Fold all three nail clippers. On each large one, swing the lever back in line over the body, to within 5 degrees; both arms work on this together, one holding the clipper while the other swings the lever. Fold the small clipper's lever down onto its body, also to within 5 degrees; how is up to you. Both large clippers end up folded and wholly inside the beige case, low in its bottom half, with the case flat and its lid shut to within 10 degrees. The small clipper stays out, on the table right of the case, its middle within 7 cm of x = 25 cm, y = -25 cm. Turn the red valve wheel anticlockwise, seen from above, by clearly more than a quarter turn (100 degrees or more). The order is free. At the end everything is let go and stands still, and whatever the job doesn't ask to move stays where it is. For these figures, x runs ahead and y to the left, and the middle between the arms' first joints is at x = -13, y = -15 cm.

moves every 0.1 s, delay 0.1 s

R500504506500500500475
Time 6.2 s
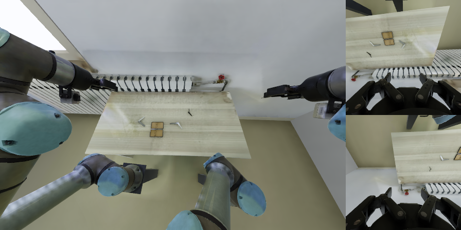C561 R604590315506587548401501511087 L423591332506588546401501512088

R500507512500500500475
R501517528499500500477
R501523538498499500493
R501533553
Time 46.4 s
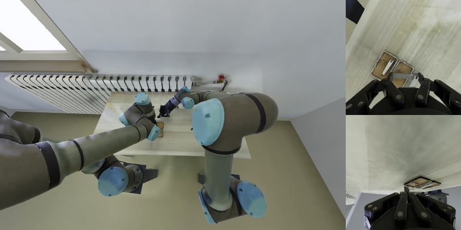C561 R465687339428557461548499412000 L457689331500600500451500587077

R495498467
R488497473
R486497478
R489497487
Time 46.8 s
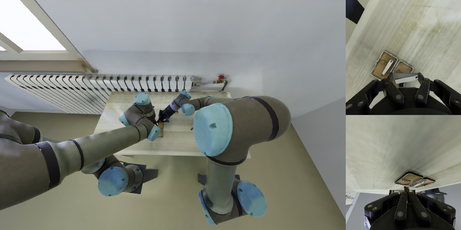C561 R462686329428557461548499412000 L457689331500600500451500587077

R493498492
R498499498
R498499498
R499499499
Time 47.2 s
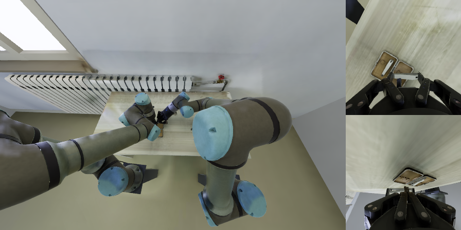C561 R461686328428557461547499412000 L456689331500600500451500587077

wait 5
R506498502
R514497506
R533494511 L501501497500496500490
R547491514 L502501494500492500490
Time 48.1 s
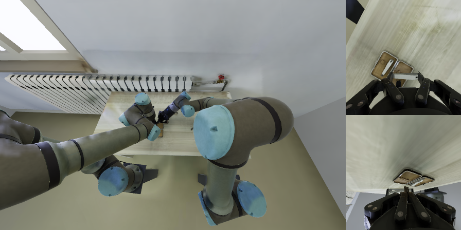C561 R465685329428557460548499412000 L457689331500600500450500587077

R559488510 L503502486500482500490
R563487504 L503502481500476500490
R565486500501500500540 L504502474500467500490
R565486500501500500540 L505502472500463500490
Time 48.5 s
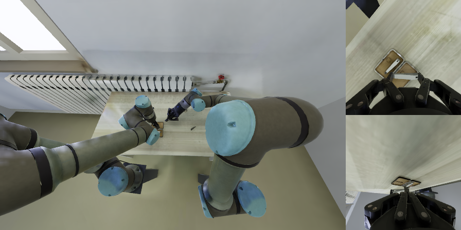C561 R487681332428557461548499412001 L458690325500600500428500570077

R565486499500500500540 L506503470500459500490
R566486499500500500540 L506503470500459500490
R566486499500500500533 L505503473500463500490
R565486499501500500521 L504502476500468500490
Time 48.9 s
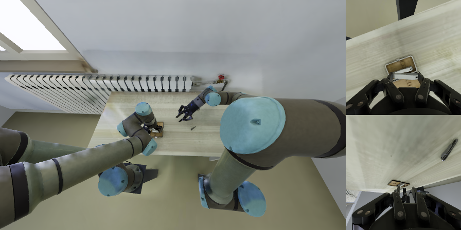C561 R511676332428557461548500412051 L460690314500600500403500525077

R565486499500500500508 L503502483500478500490
R565486500 L502502488500484500490
R563486500 L500502494499493500490
R561487500 L499501497499497500490
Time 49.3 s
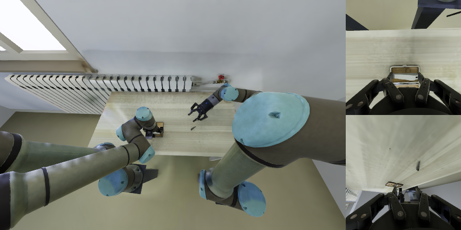C561 R534672332428557461547499412060 L461691310500600500400500502077

R546490500
R533493500
R514496500
R507497500
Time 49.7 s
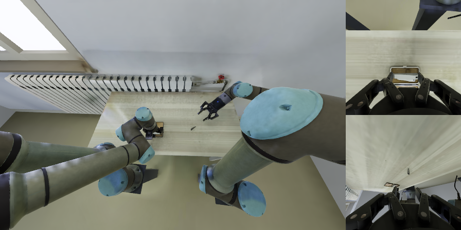C561 R548669332428557461547499412060 L461691309500600500400500503077

hold
hold
hold
hold
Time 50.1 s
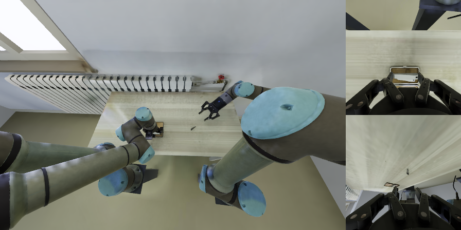C561 R548668332428557461547500412060 L461691309500600500400500503077

hold
L500506500
L500511500
L500516499501501501490
L499516499
L499513499
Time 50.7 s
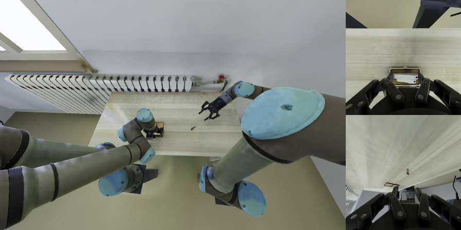C561 R548668332428557461547500412060 L461695309500600500400500504077

L499509499
L500504499
L500502499
hold
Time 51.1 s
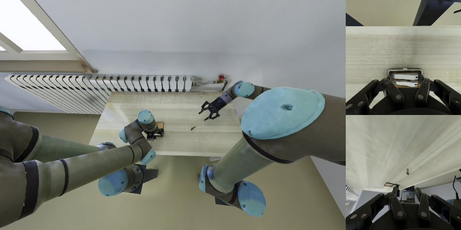C561 R548668332428557461547500412060 L461698309500600500400500504077

hold
L500501500500500500514
L499501500500500500505
L499497500500500500505
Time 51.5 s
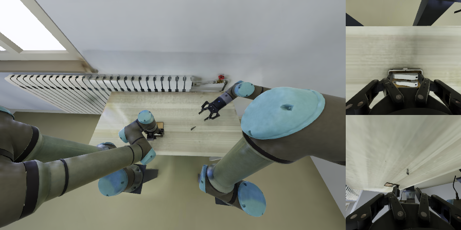C561 R548668332428557461547500412060 L461698309500600500400500504082

L499494500
L502488503495500500500
L505485507491500500500
L510485514481499500500
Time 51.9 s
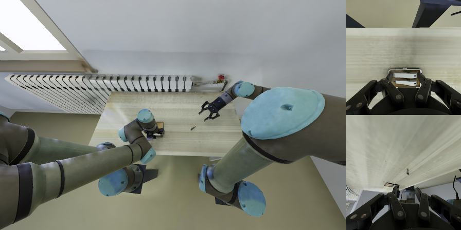C561 R548668332428557461547500412060 L462694310499600495400500504081

L512488518475499500500
L515490523467499500460
L516491524464500501460
L517492526462500501460
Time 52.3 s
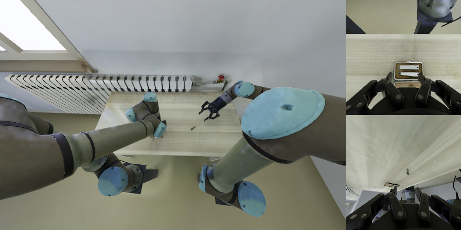C561 R548668332428557461547500412060 L467690317499591459400500503067

L518492526463500501460
L516492525466499501471
L515493523468499501481
L510495517476499501491
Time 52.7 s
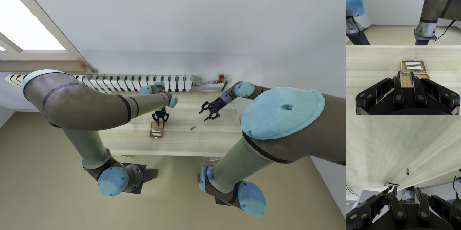C561 R548668332428557461547500412060 L473687326498565424400500503023

L508497512483500500500
L503499505493500500500
L502500503
hold
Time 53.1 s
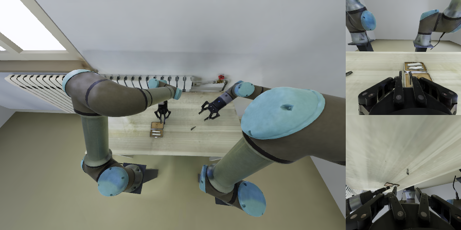C561 R548668332428557461547500412060 L474687329498553415400500503022

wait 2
L500504501
L500510502
L500516502
L500519501
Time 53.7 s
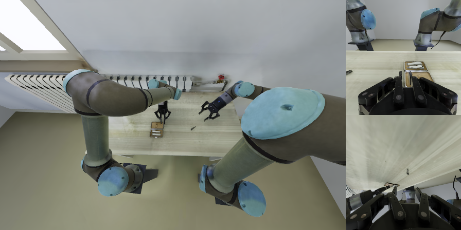C561 R548668332428557461547500412060 L475689329498553415400500502022

L500514500
L499510499
L499504499
L499503500
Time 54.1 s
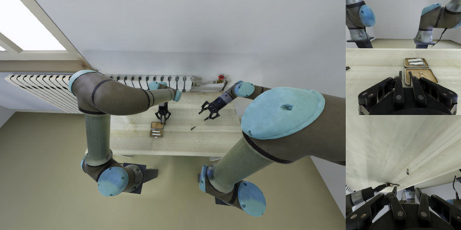C561 R548668332428557461547500412060 L475693329498553415400500502022

hold
hold
hold
L500501499500499500478
L500501499500499500478
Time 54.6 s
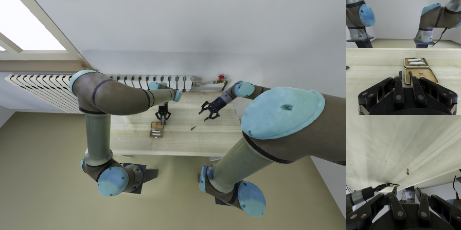C561 R548668332428557461547500412060 L474693330498553415400500502022

L500500499500499500478
L500499500500500500493
L500496500505500500500
L500494500511500500500
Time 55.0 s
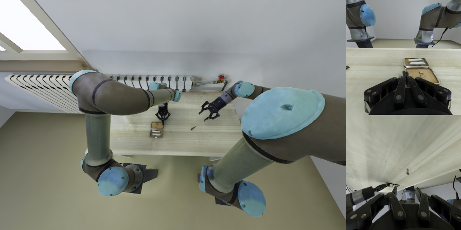C561 R548668332428557461547500412060 L474693329499556417400500502002

L500491498521500500500
L500490497527500499498
L500489495531500499498
L501490495531500499498
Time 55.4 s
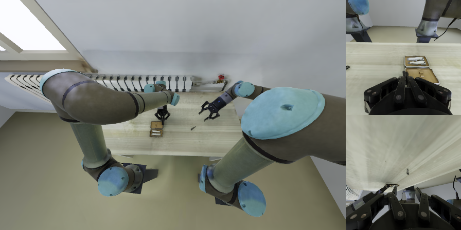C561 R548668332428557461547500412060 L474690329499577436400500502002

L501492494530500500498
L501492494530500500498
L500493493530500500498
L500493492531500499498
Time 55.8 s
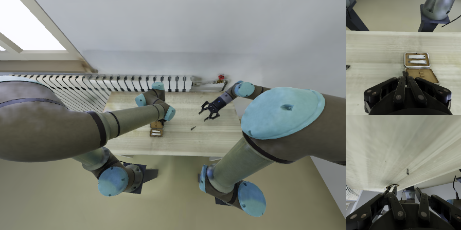C561 R548668332428557461547500412060 L474687326499597474400500502002

L500494491531500499498
L500495490531500499498
L500496490530500499498
L500497490530500499498
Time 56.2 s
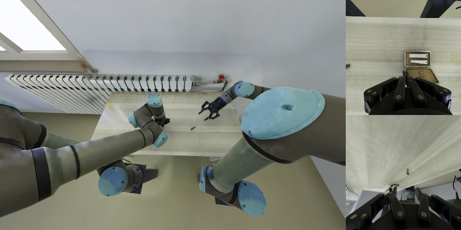C561 R548668332428557461547500412060 L474685324500600509400500502002

L500498492525500499498
L500499493519500500498
L500500497509500500498
L500500498504500500498
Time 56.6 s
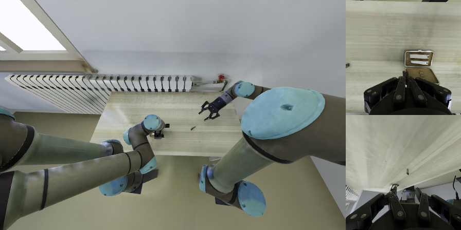C561 R548668332428557461547500412060 L474684321500594534400500502002

L500500500500500500520
L500500499500500500520
L500500499500500500520
L500501499500500500509
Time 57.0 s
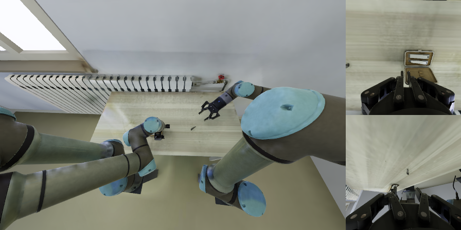C561 R548668332428557461547500412060 L474684321500594534400500502022

hold
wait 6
L500498495
L500495490
L498488496498500500500
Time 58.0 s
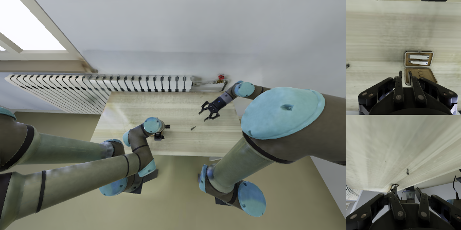C561 R548668332428557461547500412060 L474683319500594534400500502022

L495482507495500500500
L493476521492500500500
L492475526492500500500
L488486530490500500500
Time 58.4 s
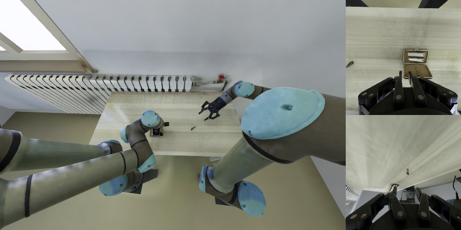C561 R548668332428557461547500412060 L472676325500596526400500502022

L484499530489500500500
L481512528487500500500
L481516525487500500500
L482521510487500500500
